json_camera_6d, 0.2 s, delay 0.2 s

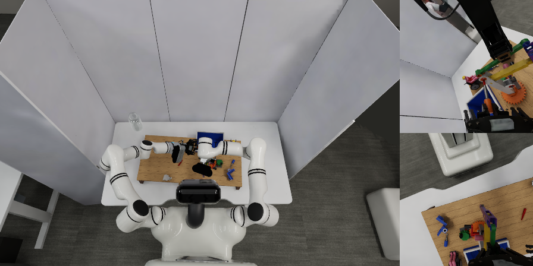R 41 153 1304, 6 30 95, -94 -29 15, 7. L -16 81 1362, 77 2 63, -28 90 32, 13. Camera 1510, 2 -48 -87
{"right": {"position": [0.041, 0.153, 1.304], "rotation": [-0.322, 0.910, -0.263, -0.945, -0.291, 0.150], "gripper": 0.007}, "left": {"position": [-0.016, 0.081, 1.362], "rotation": [0.565, 0.428, -0.705, -0.284, 0.903, 0.321], "gripper": 0.013}}

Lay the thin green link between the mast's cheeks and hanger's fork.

{"right": {"position": [0.042, 0.152, 1.304], "rotation": [-0.339, 0.896, -0.286, -0.939, -0.306, 0.155], "gripper": 0.000}, "left": {"position": [-0.015, 0.081, 1.362], "rotation": [0.566, 0.428, -0.705, -0.284, 0.904, 0.321], "gripper": 0.000}}
